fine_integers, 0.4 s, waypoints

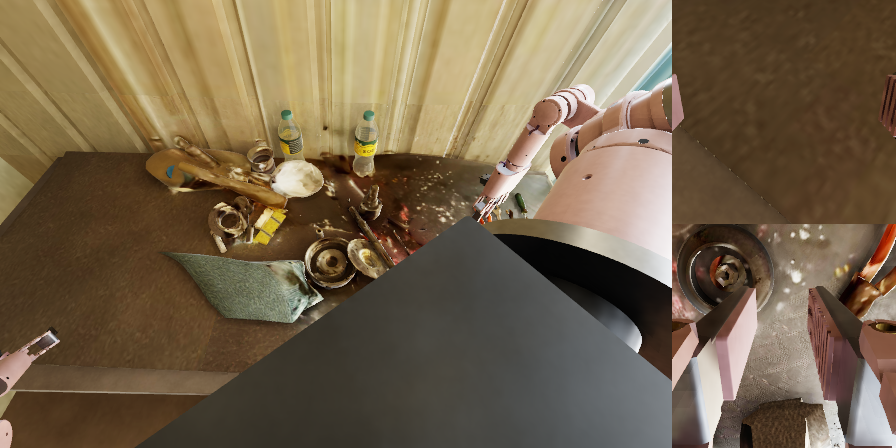R 222 -666 126, 0 -1 -100, -12 -99 1, 25. L 586 435 97, 76 -1 -65, 2 -100 4, 81. Base. Head -35 54. Camera 52 -36 791, 47 -33 -82, -58 -81 0
22152,-66595,12570,31301,-1918,-12,2458,58550,43546,9703,28312,510,12969,8140,0,0,0,-6185,9496

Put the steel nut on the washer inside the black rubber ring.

21373,-73116,18175,30894,-5500,-14,2396,58505,43667,9662,28312,492,12991,8140,0,0,1,-6161,9467
